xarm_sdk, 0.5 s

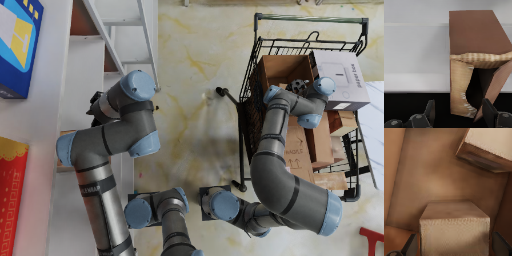R 407 -563 801, 2 1 -100, 22 -97 0, 88. L 312 273 1138, -1 64 -77, -100 -2 0, 60. Camera 74 3 1863, 26 -7 -96, -9 -99 5
right.set_servo_cartesian([407.0, -562.5, 800.9, -179.9, -1.4, 13.0])
right.set_gripper_position(850)
left.set_servo_cartesian([311.8, 272.6, 1138.0, 179.8, 39.9, -89.2])
left.set_gripper_position(582)

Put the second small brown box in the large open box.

right.set_servo_cartesian([400.8, -572.8, 924.1, -179.9, -1.4, 13.0])
left.set_servo_cartesian([311.7, 272.6, 1138.0, 179.8, 39.9, -89.2])
left.set_gripper_position(579)
